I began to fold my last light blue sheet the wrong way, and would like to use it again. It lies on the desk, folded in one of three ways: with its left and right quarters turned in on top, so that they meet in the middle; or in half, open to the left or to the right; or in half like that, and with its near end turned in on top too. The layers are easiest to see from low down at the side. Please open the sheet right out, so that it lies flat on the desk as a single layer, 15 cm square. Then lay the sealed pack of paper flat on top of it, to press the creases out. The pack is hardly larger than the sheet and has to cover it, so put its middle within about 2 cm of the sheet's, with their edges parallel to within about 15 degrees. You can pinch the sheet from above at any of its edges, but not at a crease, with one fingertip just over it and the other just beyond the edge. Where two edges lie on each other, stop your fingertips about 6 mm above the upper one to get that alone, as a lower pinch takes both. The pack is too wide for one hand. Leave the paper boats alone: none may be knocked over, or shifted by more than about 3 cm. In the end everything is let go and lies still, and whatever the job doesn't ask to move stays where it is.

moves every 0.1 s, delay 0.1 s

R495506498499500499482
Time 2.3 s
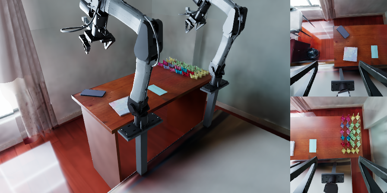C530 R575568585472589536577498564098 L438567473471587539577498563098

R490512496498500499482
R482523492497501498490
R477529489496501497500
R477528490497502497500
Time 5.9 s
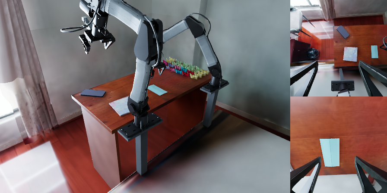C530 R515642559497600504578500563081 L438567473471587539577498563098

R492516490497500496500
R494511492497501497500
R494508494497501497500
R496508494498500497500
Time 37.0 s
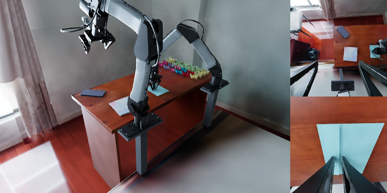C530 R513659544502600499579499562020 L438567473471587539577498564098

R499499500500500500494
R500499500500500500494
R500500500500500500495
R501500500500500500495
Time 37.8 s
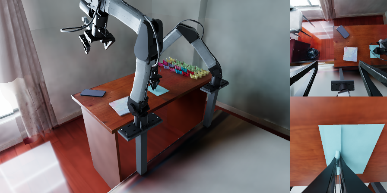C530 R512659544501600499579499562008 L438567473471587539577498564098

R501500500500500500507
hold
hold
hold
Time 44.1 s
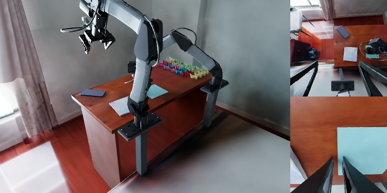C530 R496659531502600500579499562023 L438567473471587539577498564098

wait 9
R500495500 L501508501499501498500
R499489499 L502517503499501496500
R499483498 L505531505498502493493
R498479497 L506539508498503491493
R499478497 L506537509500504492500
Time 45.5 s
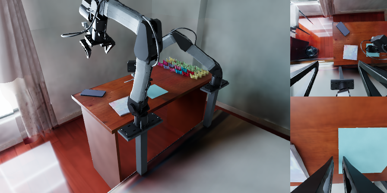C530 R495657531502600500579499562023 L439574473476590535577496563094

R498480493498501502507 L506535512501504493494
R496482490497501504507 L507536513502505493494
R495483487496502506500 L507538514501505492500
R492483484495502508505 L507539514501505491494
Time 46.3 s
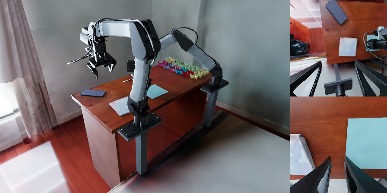C530 R494656524498600495580504560035 L443601477497595531578483560080

R482480481493503513500 L508544514500506490500
R481480481493502513505 L508544514500506489494
R481480481493502513505 L509544514500506489494
R481479481493502513500 L510544513500506489500
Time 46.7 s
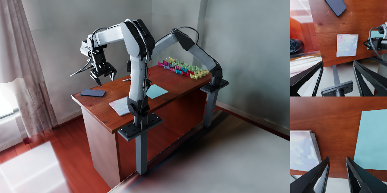C530 R490656519492599490581513558042 L445615479508596528579477557071

R481479481493502513506 L511544512500506489494
R481478480493502514506 L511544512500506489494
R481477481493503514500 L511544512500505489500
R481477482493502514505 L512541511500505489494
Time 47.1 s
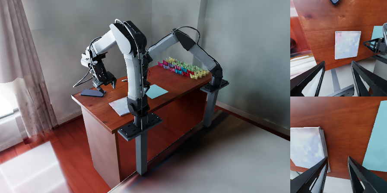C530 R488656515485598487581520555049 L447629482519595525578470555064

R481477484493502513505 L511536510500505490494
R482477486494502512500 L511529508501504491500
R484477488495501511500 L511524506501504492500
R486477490496501510500 L512520504501503492500
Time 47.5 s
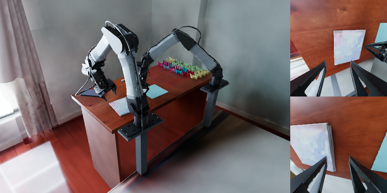C530 R485656511479596483581527552053 L447640485527593523577465553059

R488477491496500509500 L512515503500503493500
R489477492496500509500 L512513502500503493500
R490477493496500509500 L512511501500503494500
R490478492496500509500 L512512501499503494500
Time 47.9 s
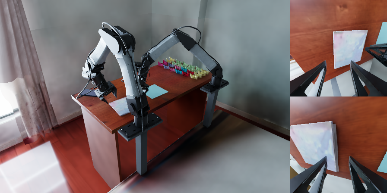C530 R484656509476595482581530551053 L448645486530593523577462552059

R489477492496500509500 L512512500499502494500
R488477491497500509500 L512512500499502493500
R489477492497500508500 L511510500499502493500
R491477494497500508500 L511507499499502494500
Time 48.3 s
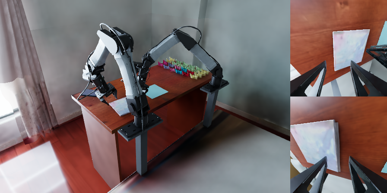C530 R483656508474595481580532550053 L448648486532592522577461551059

R492478496497500507500 L510504500500502495500
R492478497498500507500 L509501500500502496500
R492477497498499507500 L509501500500502496500
R492478497498499507500 L509501500500501495500
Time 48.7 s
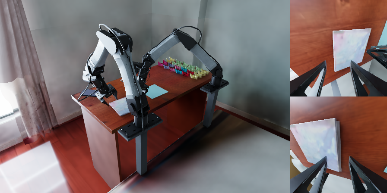C530 R483655507474594480581533549053 L449649486533592522576460551059

R492480497498499506500 L509501500500501496500
R494487498499499505500 L509501499500501496500
R498496499 L507501498499501497500
R501503500 L506501497499501497500
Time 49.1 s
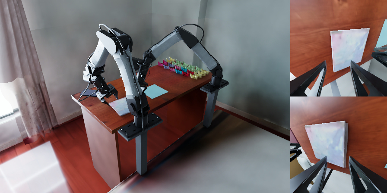C530 R480649506467592479578539549053 L450649487534591523576459550059

R502504500 L504501497
R501503500 L502500498
R501503500
R501503500
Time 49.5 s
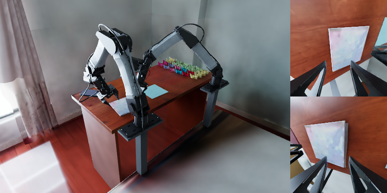C530 R480649506467592479578539549053 L451649486537590522576457550059

R501503500
R501503500
R501502500
R501502500
R501502500
R501502500
R501502500
R501502500
R501502501
R501502501
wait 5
R500507500 L500507500500500500492
R500513500 L501514500500500500492
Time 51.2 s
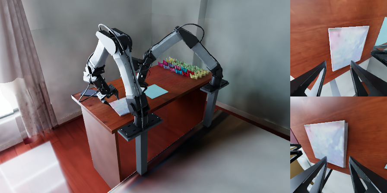C530 R480650506468592478578539550053 L451649486537590522576457550057

R500517500500500499495 L501518500500500500491
R500520499500500499495 L501519499500499501494
R500521499500500499494 L502517498
R501516499 L502513498
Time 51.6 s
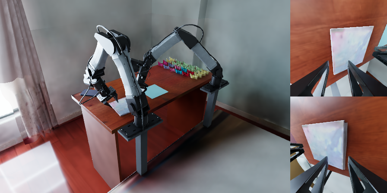C530 R480652506467592478578539550048 L451653486537590521575457550046

R500514499499500499494 L502512499500499500495
R500513499499500500494 L502512499500499500495
R500515499500500500495 L503513498
R501516499 L504513497
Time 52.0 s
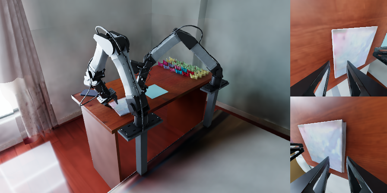C530 R480655506467592478577539550041 L451656487537590522576457550041

R500515499 L504511497
R500512499 L503508498
R500509499 L503506498
R501508499 L503505498
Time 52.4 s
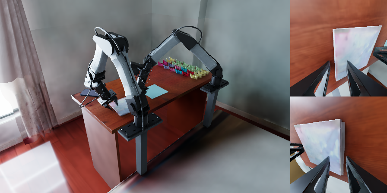C530 R480657506467592478577540550040 L451658487536590522576457549041

R501508499 L503504497
R502507499 L504504497
R501505499 L504503497
L503503498
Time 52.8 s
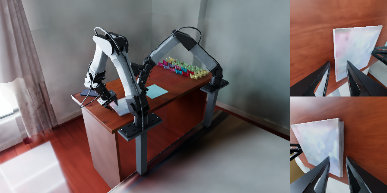C530 R481659506467592478578539550040 L451658487536590522576457549041

L503503498
R496501496 L508502501
R491500493499501500500 L512501504500500499500
R488500491 L516500506
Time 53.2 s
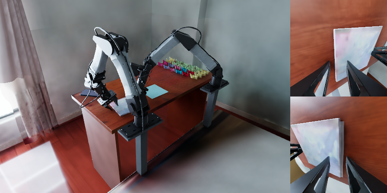C530 R480659506467592478577539550040 L451658487536591522575458550041

R489500491498501500500 L518500507501501498500
R492500494 L517499506
R495500496 L513499504500500497500
R492500495499501501500 L516499505501501496500
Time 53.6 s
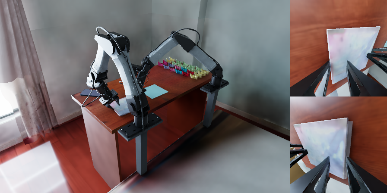C530 R477659504467592478577540550040 L453658488535591523575458551041

R490499493 L518498507501501496500
R487499491498501502500 L521498508501502496500
R486499490498501503500 L522497509502502495500
R486499491498501504500 L522497509503502495500
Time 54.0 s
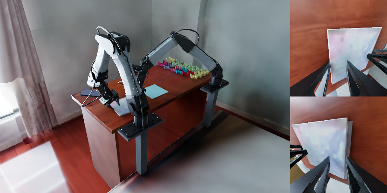C530 R477659504469593478578538550040 L453658488534592521576460552041

R486499491498501505500 L522497509504502494500
R486498491498500505500 L522497509504502493500
R486498491498500505500 L522497509504503493500
R486499491497500505500 L522497509504503493500
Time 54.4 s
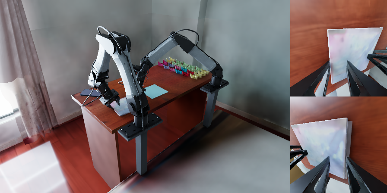C530 R477659504470593479579537549040 L453659488532592521576461553041

R486499491497500505500 L522497509504503493500
R486498490497500505500 L522497509504503493500
R486498490498500505500 L522497509504503493500
R486498491497500505500 L522497509504503493500
R486498491497500506500 L522497509504503493500
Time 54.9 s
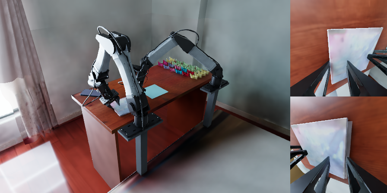C530 R477659504470593479579537550040 L453659488532592521576461553041

R485490490497500506500 L522491509504503492500
R483482489497500506500 L523486510504503492500
R482473488497500506500 L524480510505503492500
R480465487497500507500 L524475510505503491500
R476456485496500510500 L522470510505502491500
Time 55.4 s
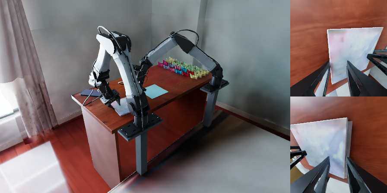C530 R479659504473594479580534549040 L454658488533592520576461552041

R472449485496500512500 L520466510506501492500
R470452486496500513500 L518469512506501492500
R469454487495500514500 L517474513507501492500
R469458487495500515500 L516479513506501492500
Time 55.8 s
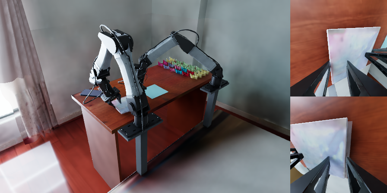C530 R480656504477595480581530549040 L455654488534592519576461552041

R469460487495499515500 L517481513507501492500
R469460487495499516500 L516481513507501492500
R469460487495499516500 L516482513507501493500
R469461487495499516500 L515483513507501493500
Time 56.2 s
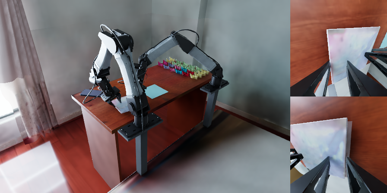C530 R480656504477595480582530549040 L455654488534592519576461552041

R469461487495499516500 L515485513507501493500
R468461487495499516500 L515485512506501493500
R468461487495499516500 L515485512507501493500
R474458491495499516500 L520484519507500493500
R480456495494498516500 L524483525508499493500
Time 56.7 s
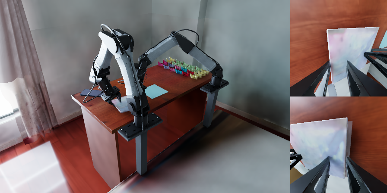C530 R480656504478595480582529549040 L456653488534592519576461552041

R487455501494498516500 L530482533508499494500
R490453506493497517500 L532482539510498494500
R492454511492496519500 L534483546511496495500
R495458513492494519500 L535484550512494495500
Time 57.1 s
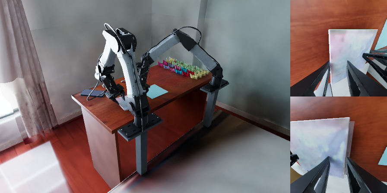C530 R487655507481596481583526548040 L462652493534592518576462552041

R487461505492494519500 L527485541511495495500
R487464506492493519500 L527484542511495495500
R489466508492492520500 L528483545512494495500
R486466504492493519500 L525483541512496495500
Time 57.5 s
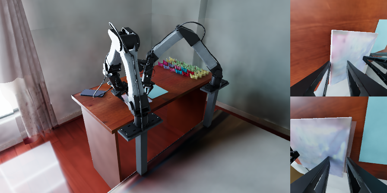C530 R495654514482596478583527549040 L469652501532592520574462555041

R487466509492493519500 L527483546513496496500
R488467511492493519500 L527482550513496497500
R486467506493493519500 L524482545513497497500
R488467509493493519500 L525482550513498497500
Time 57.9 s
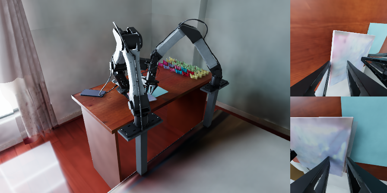C530 R502655521483595476582527549040 L476651508532592523572461557041

R488468511493492520500 L526484552512496497500
R485468506493492520500 L522486547511498498500
R488468510494493519500 L526488549511498498500
R489469511494492520500 L529489549510498497500
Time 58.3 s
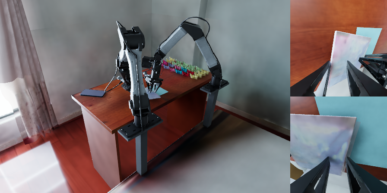C530 R509655527483595474582528550040 L482650516530592526571460558041

R486469506494493520500 L525489545510499497500
R488469510494493520500 L529488548511499497500
R488470512494492520500 L530488549511498497500
R485470508494492520500 L527488546511499497500
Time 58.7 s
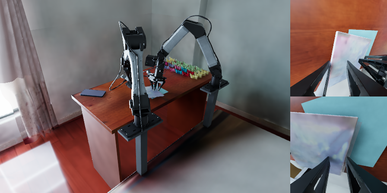C530 R515655533483595474581529551040 L488650522530592526570461560041

R486471509494492519500 L528488546511499497500
R485471506494492519500 L528487544511499497500
R487471505494493519500 L529487544511500497500
R485471501493493518500 L527487540512500497500
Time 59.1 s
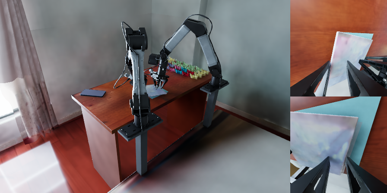C530 R521655540482595473579530553040 L493650529528592527569461562041

R483471498493493518500 L525487537511500496500
R480472496493493518500 L523487536511501496500
R481472495493494517500 L523486538512502496500
R481472494493494517500 L523485536512502496500
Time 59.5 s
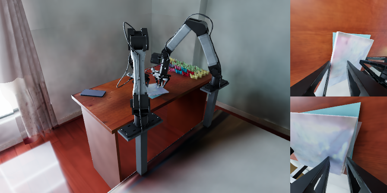C530 R524655544482595473578530554040 L497651532527593526568462563041

R481472493492494517500 L523485535513502496500
R481473493492494517500 L523485535513502496500
R482473493492494517500 L524485536513502496500
R481473491492495516500 L522484536513503496500
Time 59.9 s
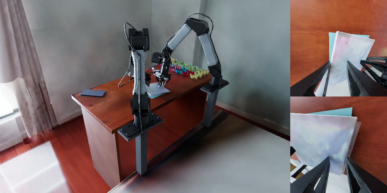C530 R525655546481595473577531555040 L499651533527593526567463564041

R479473489492495516500 L520483534513503496500
R477473487492495516500 L517483532513503496500
R476473486492495516500 L517483531513503496500
R476473486492495516500 L517484531514503496500
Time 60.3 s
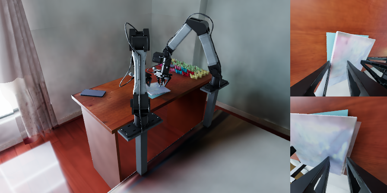C530 R526655547481594473577531556040 L500651534526593526567463565041

R477473486492496516500 L517484531514503496500
R477473486492496516500 L517484531514503496500
R476473486492496516500 L517484531514503496500
R476474486492496515500 L517484531514504496500
R476474486492496515500 L517483531514504496500
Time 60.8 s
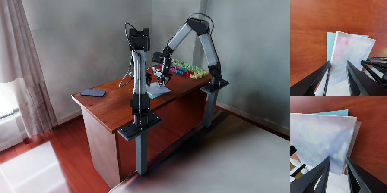C530 R526655547481594473577531556040 L500651534526593526567463565041

R476474486492496515500 L517484531514504496500
R472475489492496515500 L518487529514504496500
R469476492492496515500 L519490526514504496500
R466480494492496515500 L519495524514504496500
R464484496492496516500 L519499523514504496500
R467492494492496515500 L519501525514504496500
R473499491491496514500 L518501530515504496500
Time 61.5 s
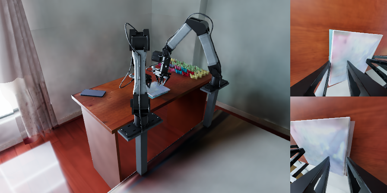C530 R524654549479594474576532556040 L500654532526593524567464565041

R476496488491496513500 L516496533516503496500
R477496488491496513500 L515495534516503496500
R478495488491496513500 L515493534517503496500
R479498487491497512500 L515494534517503496500
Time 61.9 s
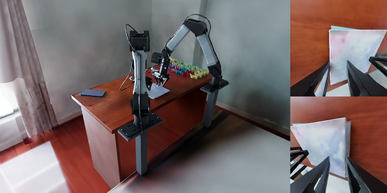C530 R523657550478594474575533557040 L500658531526594523567465566041

R480496486490497512500 L515492534517503496500
R481497485491497512500 L515494533516503496500
R481499486491497512500 L515497533516503496500
R481501486491497511500 L515499533516504496500
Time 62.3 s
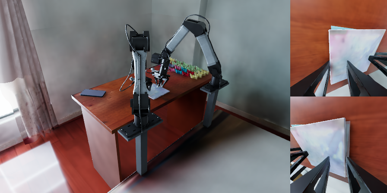C530 R522658550478594474575534557040 L500658531526593524567464566041

R481503486491496511500 L514501533516504496500
R481503486491496511500 L514501533516504496500
R481501485491496511500 L515500533516504496500
R481501485492496511500 L514500533516503496500
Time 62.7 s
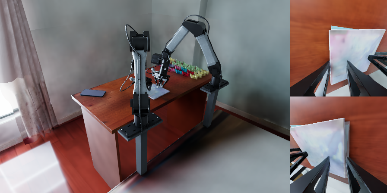C530 R522659551477594473575534556040 L500659531526593524567464566041

R481501485492496511500 L514500533516503496500
R481501485492496511500 L514500532516504496500
R481501485492496511500 L514500533516504496500
R481501485492496511500 L514500532516504496500
R481501485492496511500 L514500532516503496500
R487499490494497510500 L510500526514504496500
R492497494495497510500 L506499519512505496500
R497496498497497509500 L502498513510506496500
R503494502499498508500 L498498506508506496500
R507490506501498506500 L494495500505506497500
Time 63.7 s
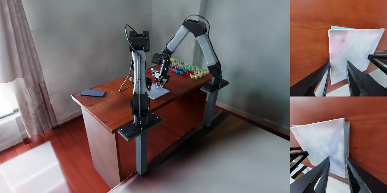C530 R522659551475593472574537556040 L500658531528593524567463565041

R511485509502499504500 L491493494502506499500
R513474509 L487482491501504501500
R516465511 L485472490501502502500
R519455510 L480455491502501502500
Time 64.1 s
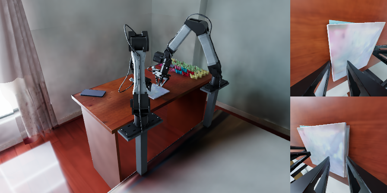C530 R522655553469592474570540559040 L501657529534591522569459560041

R523450508 L478445493504500503500
R523452507498500497500 L479446493503500503500
R523456505497500497500 L480450495503500503500
R522472500496500496500 L485466499503500503500
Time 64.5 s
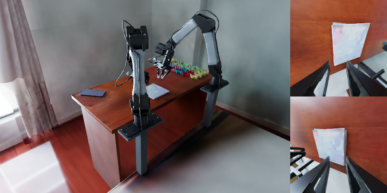C530 R524641557466591477570541559040 L497643525535591523568459560041

R519486496496499495500 L488480500502500503500
R516494495496499495500 L490490501502500503500
R513495496497500496500 L490491504503500504500
R511494497497500497500 L490491507504500504500
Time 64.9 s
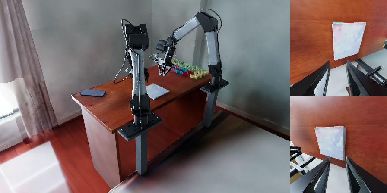C530 R527637557468592475570540559040 L496639523536591521568459561041

R510494498498500498500 L489491508505500504500
R508494499 L490491509505499504500
R505494500 L491492507504499503500
R503496500 L494495506503500503500
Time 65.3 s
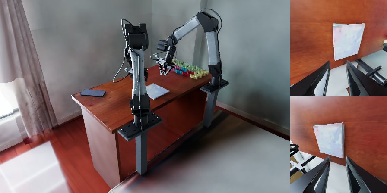C530 R529637557470592474571540558040 L495637524535591522569459560041

L497498504
L498500502
hold
hold
